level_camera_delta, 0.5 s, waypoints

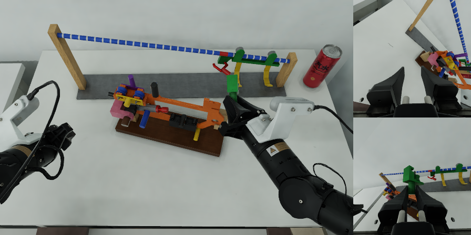R 110 457 297, -38 18 91, 86 42 27, 15. L -266 530 253, 10 74 67, 77 -48 42, 37. Camera 705, -1 87 50, 100 1 0

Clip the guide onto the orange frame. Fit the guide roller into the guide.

R508550479455521533485 L500500500500500500501
